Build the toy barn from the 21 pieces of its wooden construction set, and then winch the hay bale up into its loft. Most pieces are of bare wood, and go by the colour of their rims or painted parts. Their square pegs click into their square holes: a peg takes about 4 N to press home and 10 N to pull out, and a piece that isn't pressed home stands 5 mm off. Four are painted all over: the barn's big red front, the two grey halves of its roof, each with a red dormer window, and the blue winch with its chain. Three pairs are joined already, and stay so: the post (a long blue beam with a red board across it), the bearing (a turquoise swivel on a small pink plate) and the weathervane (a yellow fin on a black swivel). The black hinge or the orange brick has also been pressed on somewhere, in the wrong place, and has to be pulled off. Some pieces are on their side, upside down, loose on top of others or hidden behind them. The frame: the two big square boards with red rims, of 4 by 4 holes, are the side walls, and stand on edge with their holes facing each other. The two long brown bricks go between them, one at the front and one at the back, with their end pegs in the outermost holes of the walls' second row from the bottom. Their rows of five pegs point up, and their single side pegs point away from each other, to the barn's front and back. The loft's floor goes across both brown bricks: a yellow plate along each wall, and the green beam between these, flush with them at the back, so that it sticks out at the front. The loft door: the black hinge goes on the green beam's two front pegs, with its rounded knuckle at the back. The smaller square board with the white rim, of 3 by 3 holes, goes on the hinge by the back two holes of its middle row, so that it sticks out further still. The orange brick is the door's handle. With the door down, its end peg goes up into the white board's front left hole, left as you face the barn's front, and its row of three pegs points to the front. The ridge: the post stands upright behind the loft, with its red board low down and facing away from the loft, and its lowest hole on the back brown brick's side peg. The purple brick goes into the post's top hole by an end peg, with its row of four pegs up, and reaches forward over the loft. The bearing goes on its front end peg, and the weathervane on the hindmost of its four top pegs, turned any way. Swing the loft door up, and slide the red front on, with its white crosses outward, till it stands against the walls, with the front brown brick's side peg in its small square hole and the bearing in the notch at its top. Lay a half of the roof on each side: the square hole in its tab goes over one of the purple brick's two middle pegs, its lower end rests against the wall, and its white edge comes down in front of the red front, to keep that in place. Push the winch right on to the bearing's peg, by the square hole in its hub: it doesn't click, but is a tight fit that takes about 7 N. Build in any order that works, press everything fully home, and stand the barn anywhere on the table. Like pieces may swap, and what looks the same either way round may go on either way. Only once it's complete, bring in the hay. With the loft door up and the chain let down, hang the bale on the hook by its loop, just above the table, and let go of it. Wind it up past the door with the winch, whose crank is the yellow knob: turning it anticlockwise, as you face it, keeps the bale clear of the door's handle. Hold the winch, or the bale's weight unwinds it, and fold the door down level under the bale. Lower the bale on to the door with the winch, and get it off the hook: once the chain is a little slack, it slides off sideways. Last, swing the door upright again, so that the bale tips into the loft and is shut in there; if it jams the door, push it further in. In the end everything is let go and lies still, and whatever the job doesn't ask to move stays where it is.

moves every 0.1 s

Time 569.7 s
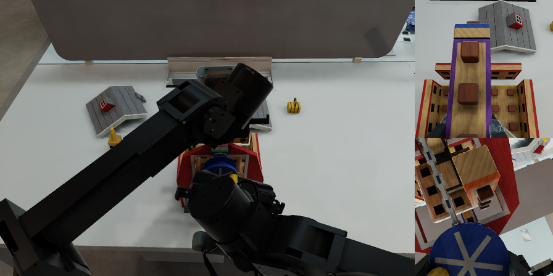C550 R500617325483548586407464502059 L503617358503569572600497498031

R501498501
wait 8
R502496504503502501490 L500504494497501501490
R504494507504503501490 L500507490494502501490
R505492509504504502490 L499509488492503502490
R505493508504505502490 L500509487493503503490
R506493509504505502490 L500511485492503503490
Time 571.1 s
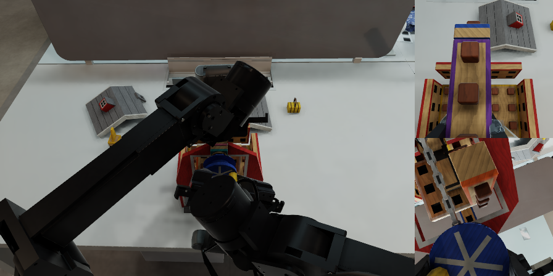C550 R500617326483547587407463502059 L503617358504570571600497498031

R507491510505506502490 L500513483491504503490
R508491510505506502490 L500515481490504504490
R509490511506507502490 L500516479489505504490
R510489513506508502490 L500517477487505505490
R511488513506508502490 L501517476487506505490
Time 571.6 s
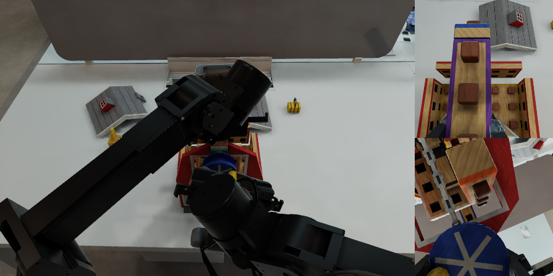C550 R500617327483546587407463502059 L502617358503571571600497498031

R510489512506508502490 L500517476488506504490
R511489512506508502490 L501517476488506504490
R511488512506507502490 L501517476488506504490
R511488511506507502490 L501517476488506504490
R510488511506507502490 L501517476488506504490
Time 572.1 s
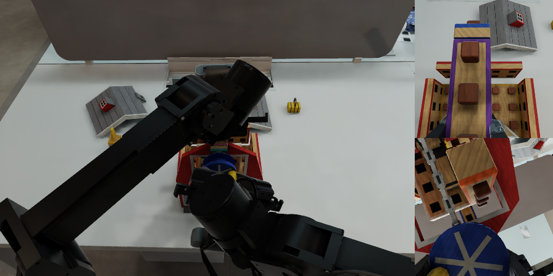C550 R500617327483546587407463502059 L502617358503571571600497498031

R510488512506508502490 L501517476488506504490
R511488512506508502490 L501517476488506504490
R511488511506508502490 L501517476488506504490
R511488511506507503490 L501517476487506504490
R511488511506508502490 L501517476487506504490
R512489512506508502490 L503518473487507504490
R513491513505509501490 L505518471486508503490
R514492513505509500490 L507518469485509503490
R516492513505509500490 L509519467485510503490
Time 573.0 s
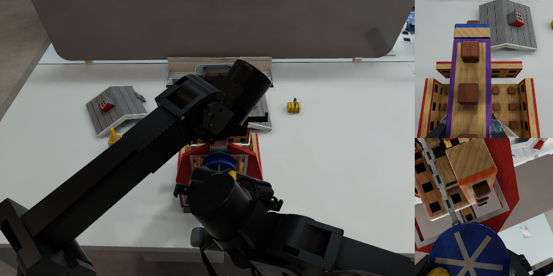C550 R499617327484546587407463502059 L502617358503571570600497498031

R516492513506509500490 L508519467485510503490
R515492513506509500490 L508519467485510503490
R515492513506509500490 L508519467485510503490
R515492513505509500490 L508519467485510503490
R515492513505509500490 L508519467484510503490
